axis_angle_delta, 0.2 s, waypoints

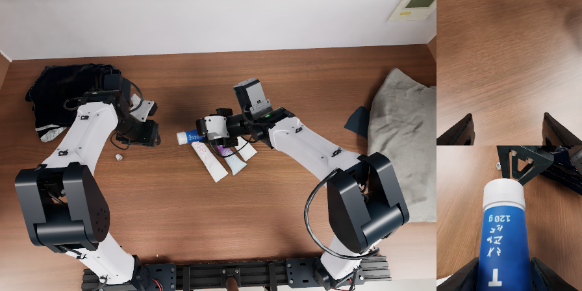R 365 63 138, 7 84 -54, 93 14 34, 35. L 377 224 81, 7 -21 -97, -21 -96 19, 51. Camera 72 27 796, 36 -1 -93, -4 -100 -1

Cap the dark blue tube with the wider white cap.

right position: -1.5 1.8 -1.8; rotation: -0.37 0.30 -0.88 28.0; gripper: 1.7
left position: -0.1 7.6 -1.4; rotation: 0.11 0.38 0.92 32.0; gripper: 5.1
